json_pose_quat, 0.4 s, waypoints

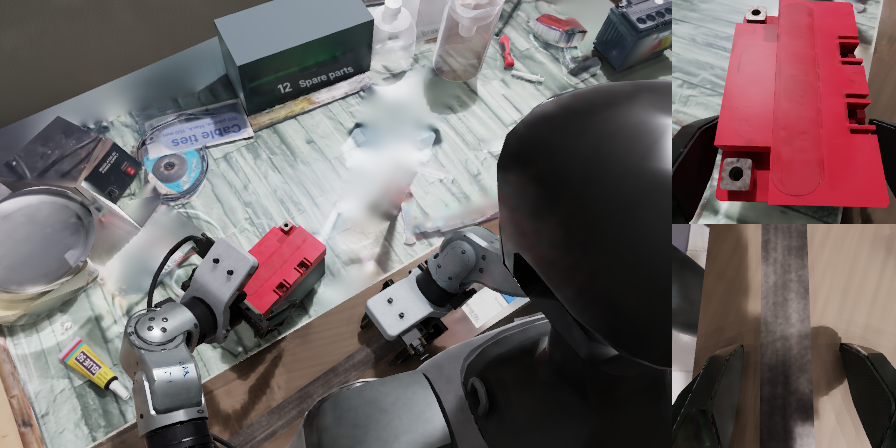R 137 75 11, -22 60 -77, 94 35 0, 52. L 226 201 68, 46 -67 -58, -82 -58 2, 82. Camera -35 175 701, 45 -11 -89, -23 -97 0
{"right": {"position": [0.137, 0.075, 0.011], "rotation": [0.280, -0.538, -0.771, -0.193], "gripper": 0.052}, "left": {"position": [0.226, 0.201, 0.068], "rotation": [0.219, 0.792, -0.403, 0.403], "gripper": 0.082}}

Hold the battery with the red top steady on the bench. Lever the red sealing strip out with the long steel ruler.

{"right": {"position": [0.136, 0.074, 0.008], "rotation": [0.278, -0.540, -0.772, -0.190], "gripper": 0.043}, "left": {"rotation": [0.219, 0.792, -0.403, 0.404]}}
